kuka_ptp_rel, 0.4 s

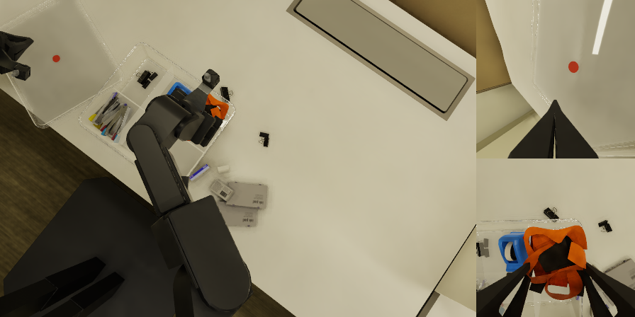R joints -57 13 78 -78 -61 -63 67, 529 -56 96, 33 -4 -94, -1 -100 4, 73. L joints 7 -53 -21 92 -26 -35 -17, 431 412 53, 70 1 -71, -71 0 -70, 0. Camera 432 -232 832, 10 7 -99, 60 -80 0

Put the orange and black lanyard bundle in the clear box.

R: PTP_REL {A1 1.13, A2 -0.66, A3 -0.46, A4 1.80, A5 -0.21, A6 1.23, A7 -1.77}
R: GRIP(57.9)
